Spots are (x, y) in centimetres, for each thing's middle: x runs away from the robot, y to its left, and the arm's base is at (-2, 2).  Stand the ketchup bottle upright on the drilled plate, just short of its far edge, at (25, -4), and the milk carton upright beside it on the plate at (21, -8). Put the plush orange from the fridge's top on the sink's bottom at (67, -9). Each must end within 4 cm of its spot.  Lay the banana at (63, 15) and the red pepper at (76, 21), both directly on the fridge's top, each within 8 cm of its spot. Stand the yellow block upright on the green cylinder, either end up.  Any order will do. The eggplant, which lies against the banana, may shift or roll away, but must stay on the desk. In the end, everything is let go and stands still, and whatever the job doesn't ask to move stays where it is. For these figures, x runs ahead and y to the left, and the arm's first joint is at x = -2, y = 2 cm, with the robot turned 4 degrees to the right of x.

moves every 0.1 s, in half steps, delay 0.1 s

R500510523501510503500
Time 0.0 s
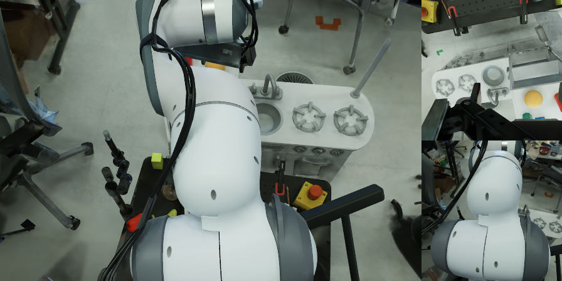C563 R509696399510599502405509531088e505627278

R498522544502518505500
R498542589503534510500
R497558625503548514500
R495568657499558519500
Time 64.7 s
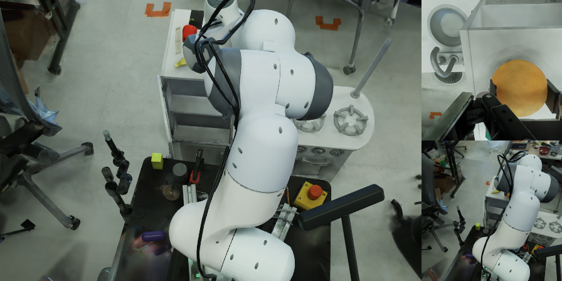C563 R509772464502598520400500509054e526646353

R542430492502502501460
R567408483502504501490
R608428469504510501490
R641458458506514502490
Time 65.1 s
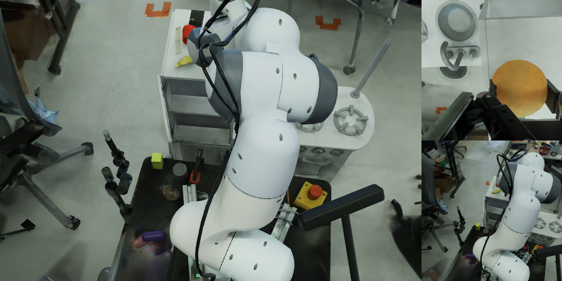C563 R516763465504597523401501512054e527643349

R655504453507514503490
R657538460511514504490
R631584478511512504490
R603618495509510504490
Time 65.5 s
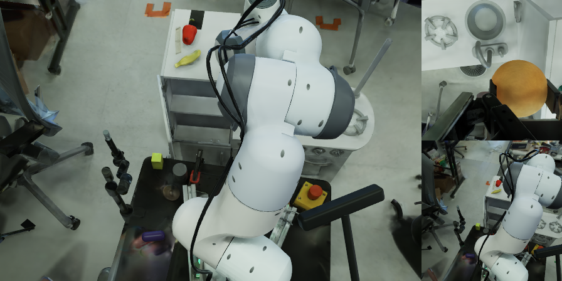C563 R541762458507597525402502522054e531640343

R557652518507504505490
R526678538505500504490
R505692553
R499696564
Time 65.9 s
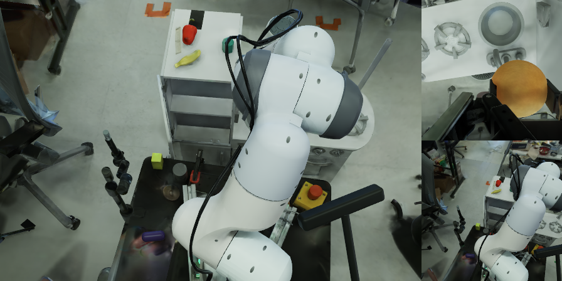C563 R552781454508596527403500526054e537648350

R502698567
R507700565
R509702559
R511702556
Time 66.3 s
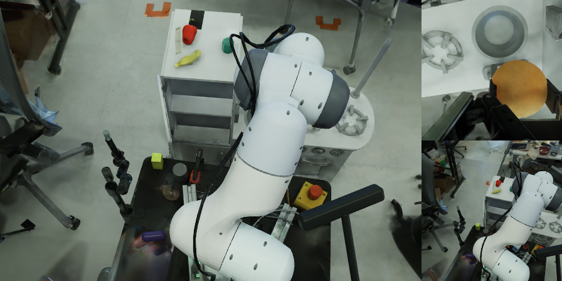C563 R552807458506596526403499526054e539666364

R510704551
R511706549505498498490
R511708545
R509708542507498498490
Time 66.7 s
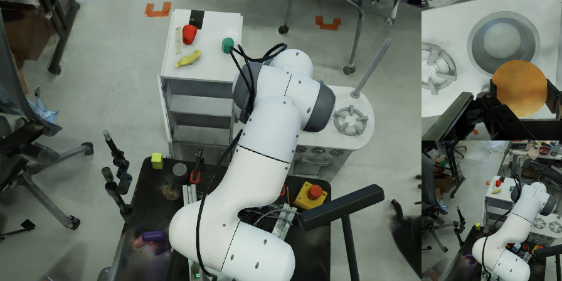C563 R553834461506597525403500525054e539688372

R508696540506498500490
R509684538506498500490
R508654540507498498490
R507630543506500500490
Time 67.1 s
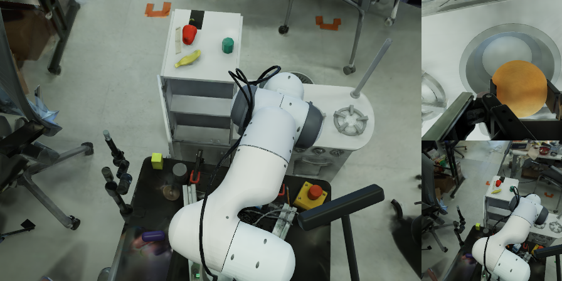C563 R554859462507597525403500525054e539712374

R507606543
R506592541
R505566532
R505548521
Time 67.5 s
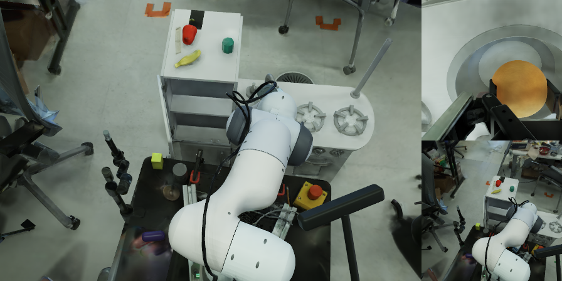C563 R555871466507596526403501525054e537730372

R502534511
R500526506
R497522503
R496522500
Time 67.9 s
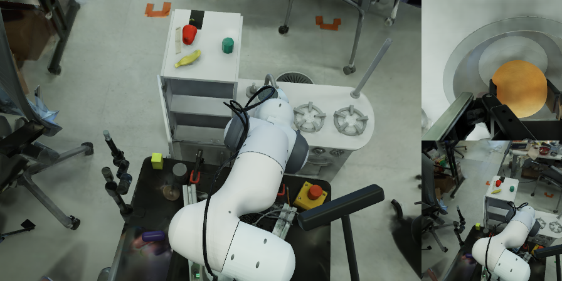C563 R556874468508596528403501525054e536736370

R496518500
R500510504
R501506503
R501506498
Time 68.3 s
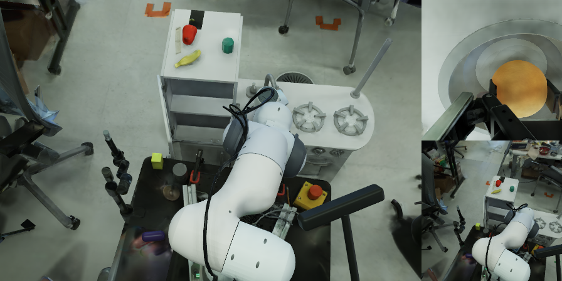C563 R556876469507596528403500525054e535739369

R496512488
R494516483
R492518482
R493514484
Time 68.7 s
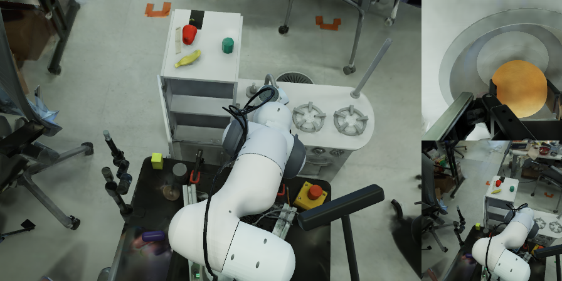C563 R556875470507596528403500525054e535740368

R495508490
R498504493
hold
R504494501
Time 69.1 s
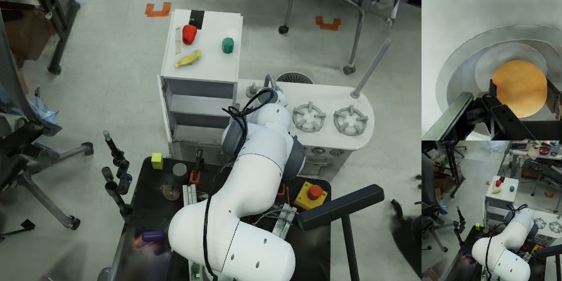C563 R555877468506596527403499525054e535740368

R505492504
R506490507
R508488512
R507484516
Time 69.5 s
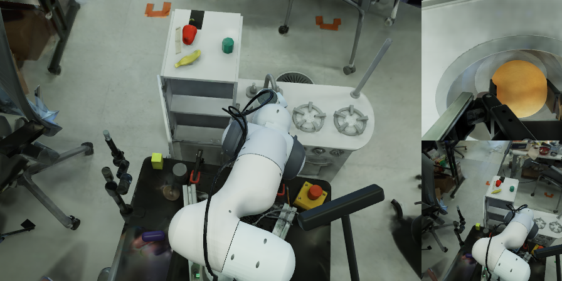C563 R554879467506596526403499525054e535740368

R507484516
R504484517
R503486514
R503488510
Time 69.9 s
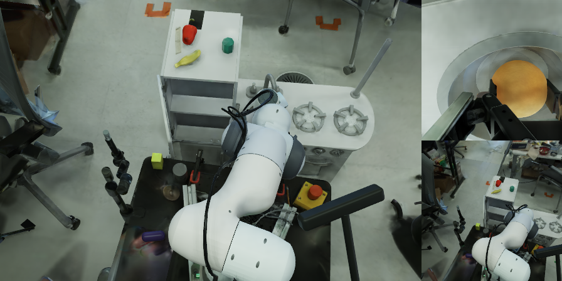C563 R555878467506596527403499525054e535740368

R502492507
R501494503
hold
hold
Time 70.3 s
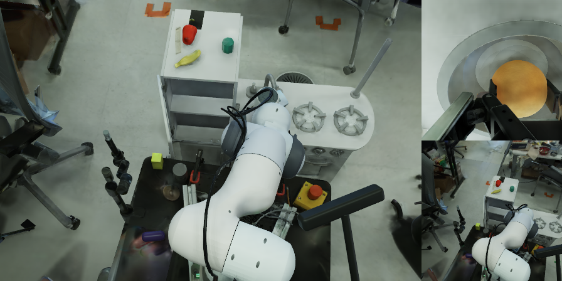C563 R555877469507596528403500525054e534740368

R500502496
R500502496
R500502496500500500529
R498502495500500500529
R497500497500500500529
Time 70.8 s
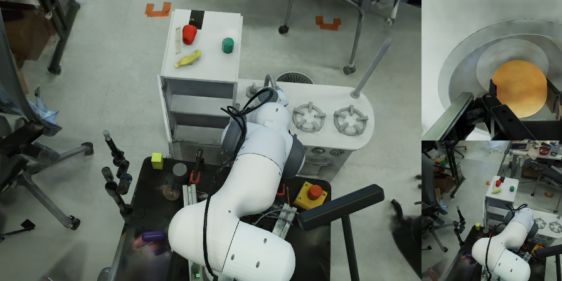C563 R556877469507596528403500525058e534740368

R498498499500500500520
R497474492500500500511
R495450485
R491406469
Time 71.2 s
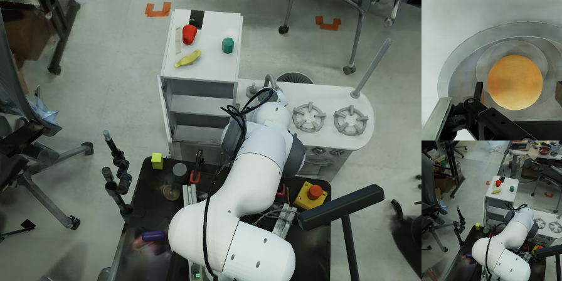C563 R555876469507596529403500524082e535737369

R486370452495502502500
R484340431490502503500
R481322409486500503500
R479328372480494503500
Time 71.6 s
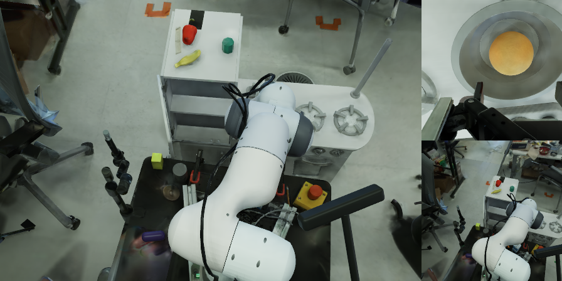C563 R556858470508594533403500524082e536718374

R470346334471488502500
R453366304468476500500
R440374299467464496500
R424368320471450493500
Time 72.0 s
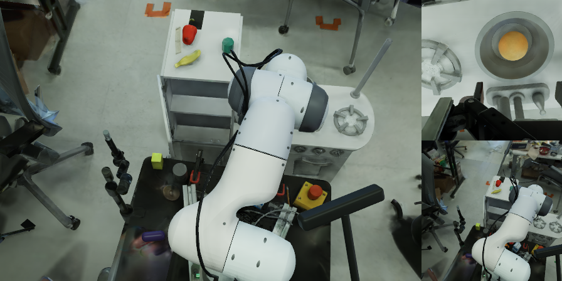C563 R556835456508596525402504518082e537687373

R413356348475442488500
R398352369478436485500
R390356380479432481500
R382360388480430479500
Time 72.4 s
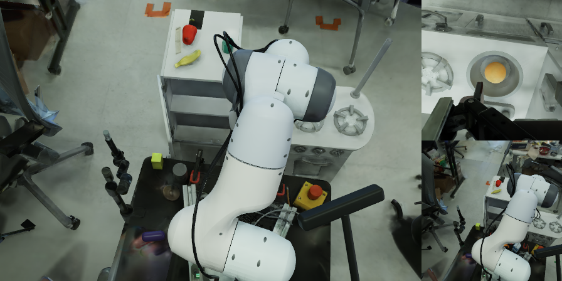C563 R545817436507598517401509492082e532663364

R381366396481428478500
R382368401483426478500
R386370407483426478500
R388370412484426481500
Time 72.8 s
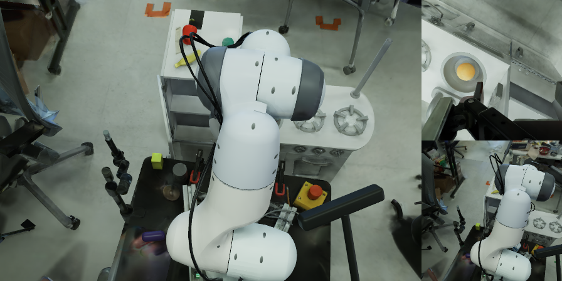C563 R526800421510599511410514458082e521645351

R391370417484428481500
R392372424485430483500
R393374429486434486500
R394376436487436489500
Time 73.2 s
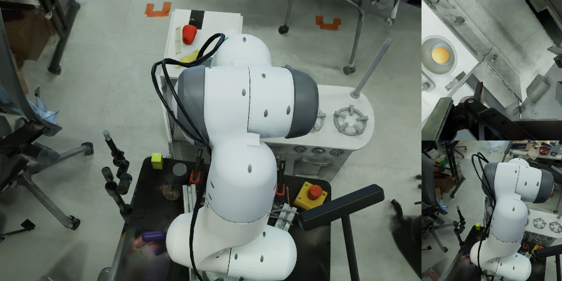C563 R507784408513599507431514429082e513632333

R393376439487440491500
R391378445488442493500
R386378450489444496500
R384382455490446498500
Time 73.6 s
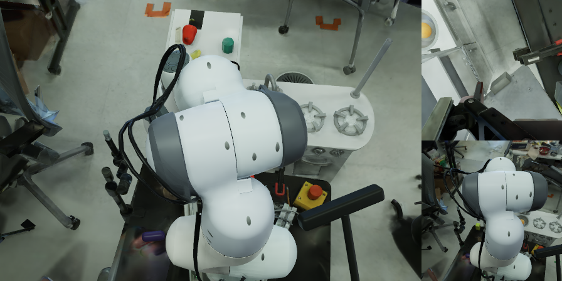C563 R490769398514599503454509412082e506626314

R384384457491448501500
R381388463491450501500
R377390468492452503500
R383430474492456505500
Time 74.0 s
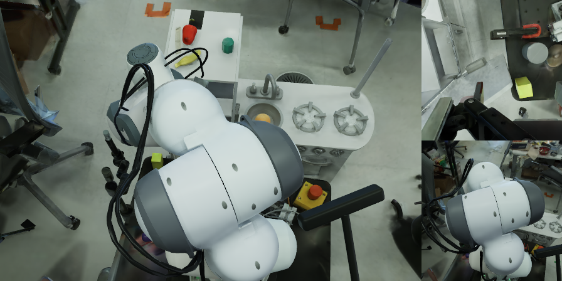C563 R473755389512599501476504403082e504624298

R390470479492460505500
R424526490492470503500
R452564503495480502500
R471590514497488501500
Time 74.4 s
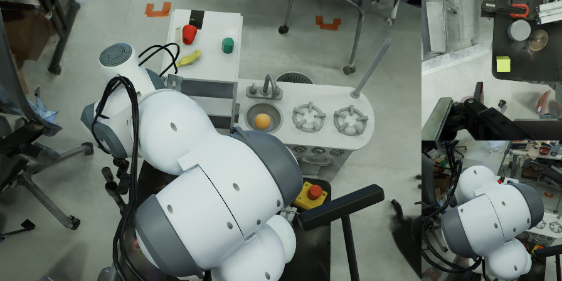C563 R461752384510600500493501400082e504624295

R479602522497492501500
R484600526500494500500
R485592528
R480560529
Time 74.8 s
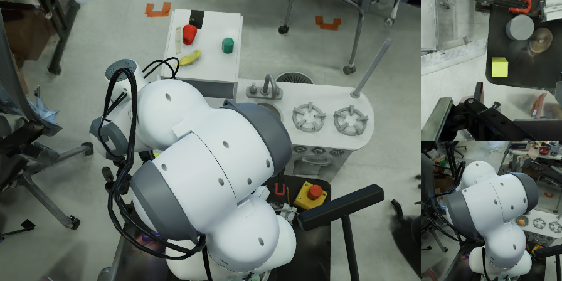C563 R460766382509600498496498400082e502625306

R478532528
R478508530
R477494532506496500500
R477490532507496498500
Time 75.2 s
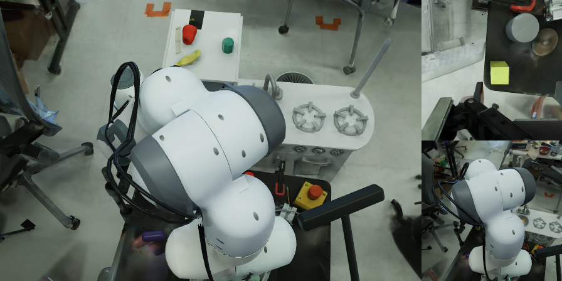C563 R461773382509600497496497400082e501626314

R481492527
R486498518
R495504509
R499506502
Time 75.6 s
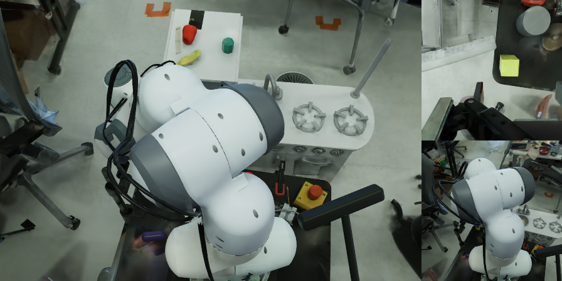C563 R458771386509600500497500400082e500626315

R501504498
hold
hold
R501496496
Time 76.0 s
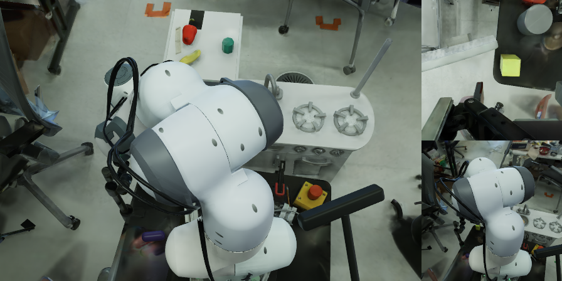C563 R458772386509600499497499400082e500627316

R503496497
R503496497
R503496497
R503496497
R503496497
R503496497
R503496497
R503498497
R503498497
R503500497
R501500496
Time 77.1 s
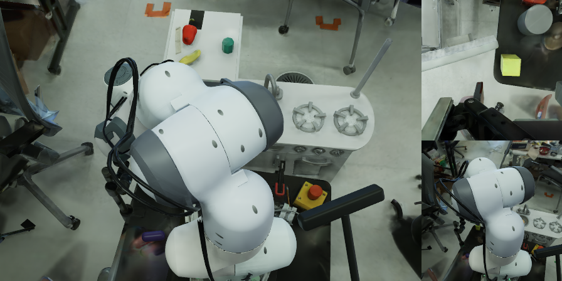C563 R458772386509600500497500400082e500626316

hold
hold
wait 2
R500518500500500500482
R500538500500500500482
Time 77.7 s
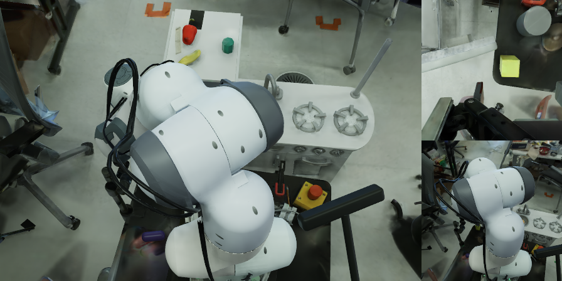C563 R458772386509600499497500400080e500626316

R500558500499502502486
R496576505
R495588509
R494594510
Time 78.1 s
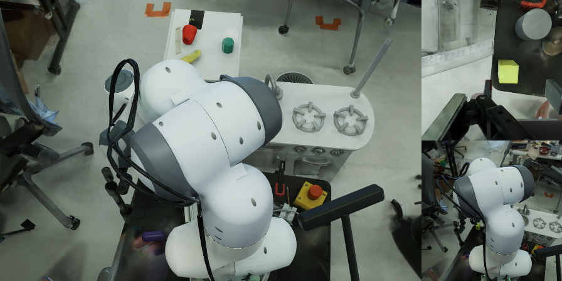C563 R459777385511599500497500400064e500628320

R490598509
R487596510
R484590513
R482582514499502504500
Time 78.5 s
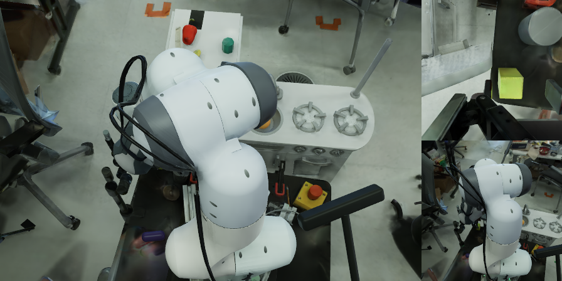C563 R461788384511599499497500400064e499632331

R483562515
R483542515
R483528515
R486518514
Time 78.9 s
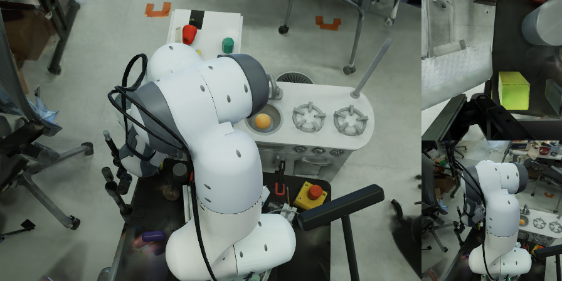C563 R460795385512599498496499400064e497636338

R489516513
R489516511
R493514508
R493512506
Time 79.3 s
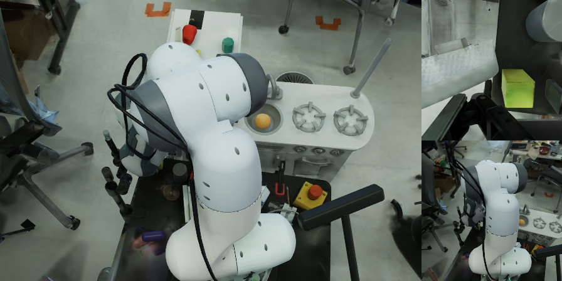C563 R459796386511599499496499400064e497636340

R495508502
R497502501
hold
hold
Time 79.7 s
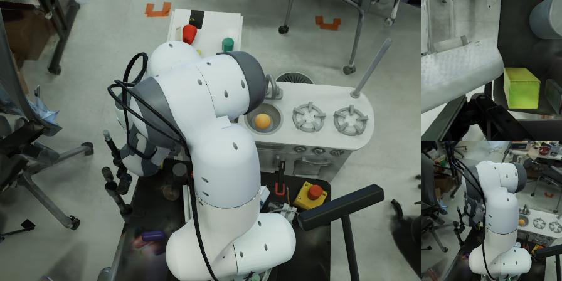C563 R459797386510600499496499400064e497638342

R500496500
R503496499
R503496499
R503496499
R503496499
R503496499
R503496499
R503496499
R503496499
hold
hold
R503500497
R501500496
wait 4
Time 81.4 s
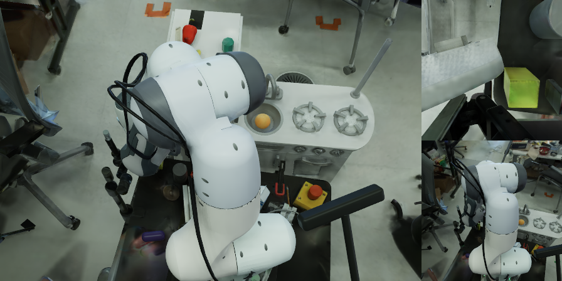C563 R459797386510600499496499400064e497637341

R500500500500500500460
R500500500500500500460
R500498500500500500460
R500498500500500500460
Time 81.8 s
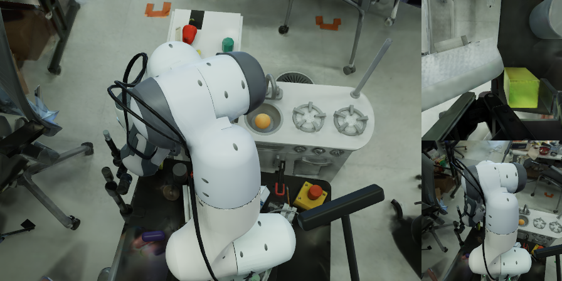C563 R459797386510600499496499400046e497637341

R500498500500500500460
R500498500500500500469
R501480498500500500470
R501460496500500500470
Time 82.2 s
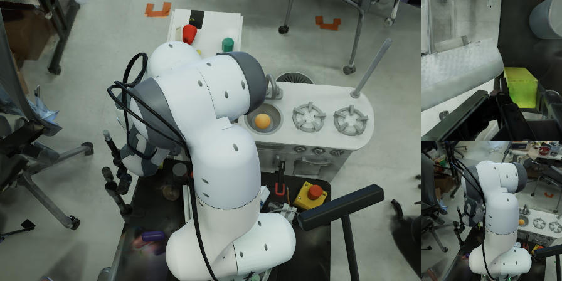C563 R459797386510600499496499400030e497637340

R503418493500500500470
R507382488
R512350485
R517332483
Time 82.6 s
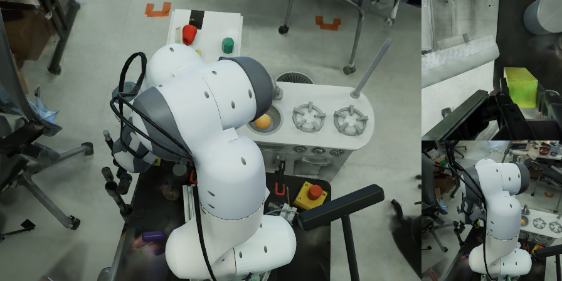C563 R457787386509600499495499400030e499632332

R519324479
R519322477
R519324479
R515326482
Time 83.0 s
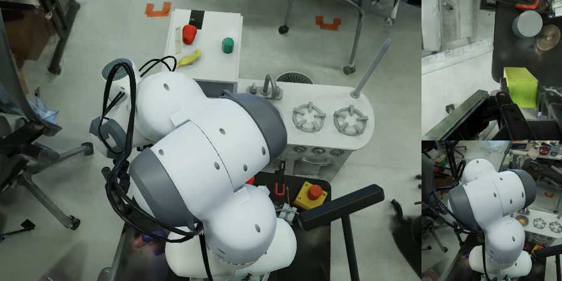C563 R459763385510599499494500400030e501625307

R524338511
R531348542498496506490
R546390586495496507490
R557430619493496508490
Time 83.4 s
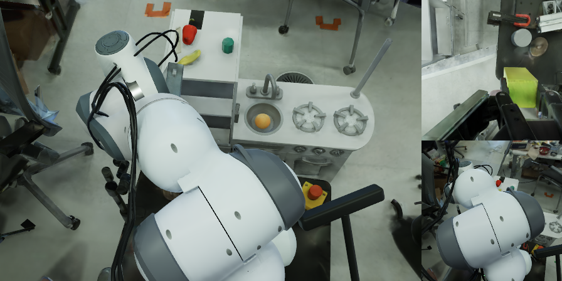C563 R465739387512599502495503400030e504625288

R566474646491496507490
R573506661490496505490
R569524670489496502490
R566532678490496503490
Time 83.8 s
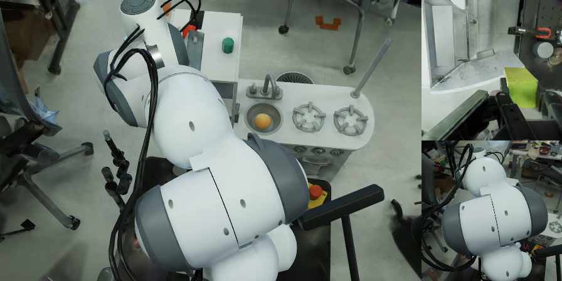C563 R477731404511599503494504400030e505624295

R564534683492494503490
R564532685492494503490
R565532686494494504490
R567532687494494504490
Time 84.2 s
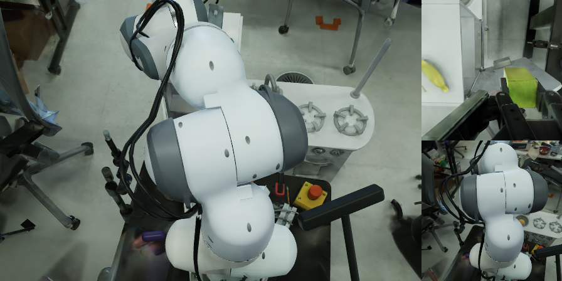C563 R488734427511599502494502400030e507626316

R571532684492494503490
R573532683492494503490
R573534683492496503490
R573538683492496503490
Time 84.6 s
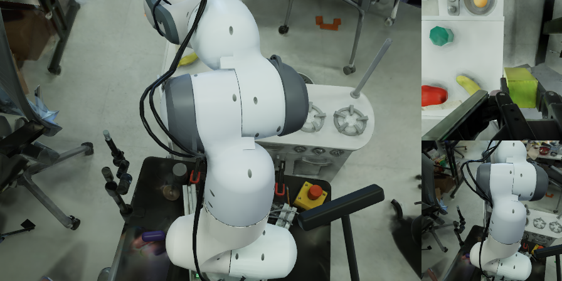C563 R500736450511599502494502400030e510633336

R566554667492496503490
R561570652494494504490
R548588621494494504490
R539598594495494502490
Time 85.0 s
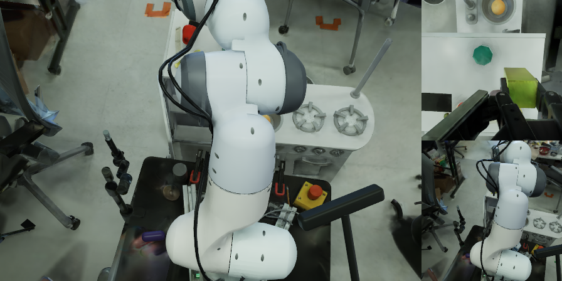C563 R510740471510599501494502400030e514645353

R525594568495496502490
R517584550495496502490
R508558535497494503490
R505538526497494501490
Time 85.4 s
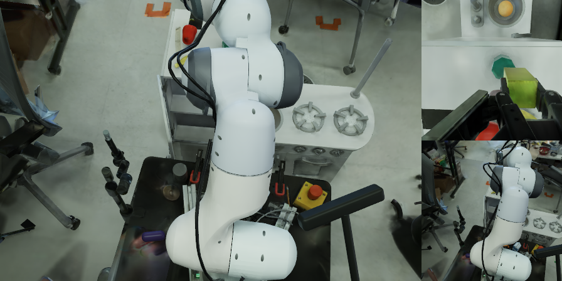C563 R514751479510600499493500400030e515655362

R503524520499494502490
R502518516
R503518514
R501520513
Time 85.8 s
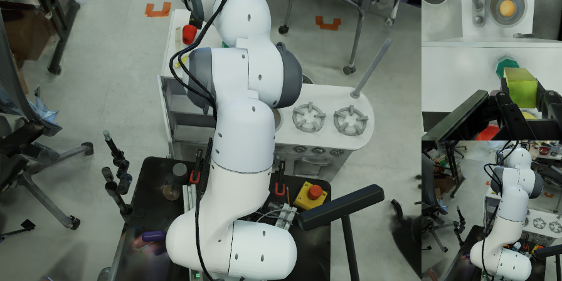C563 R514752480510600499494500400030e516657364

R502520511
R501518509
R500510504
R501502503
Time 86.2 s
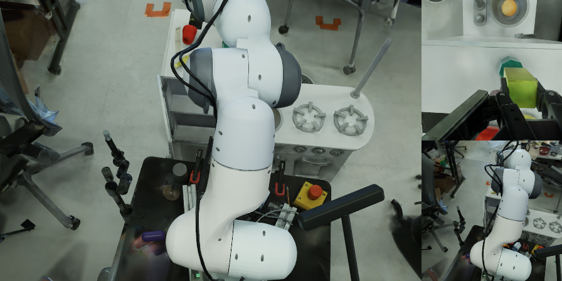C563 R515755481509600499496500400030e516659365

hold
R501494498
R500496496
R498498493
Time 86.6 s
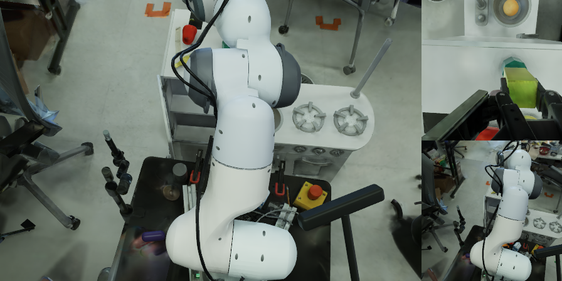C563 R515755482509600500496500400030e516660366

R498498493
R498498493
R498498495
R498498495
R498498495
R500498496
R500498496
R500498496
R498498495
R498498495
R500500496
R499500497
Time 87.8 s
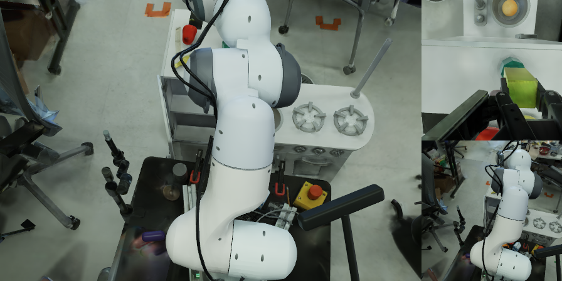C563 R515755482509600499496499400030e516660366

hold
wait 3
R499506502
R500512500
R500518500
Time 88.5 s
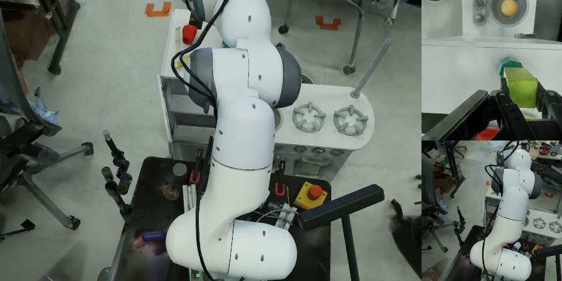C563 R515755481509600499496499400030e516659365

R501522503
R502516505
R501518509
R502520511
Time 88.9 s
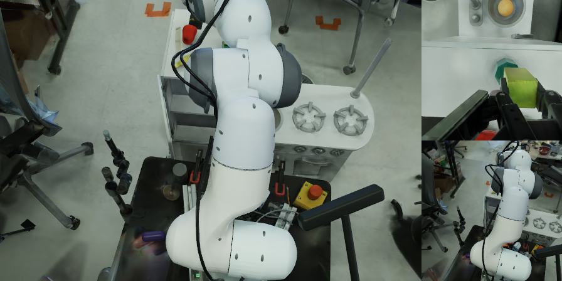C563 R515757480509600497496497400030e516659365

R499518513
R501514515
R501510515
R500510517
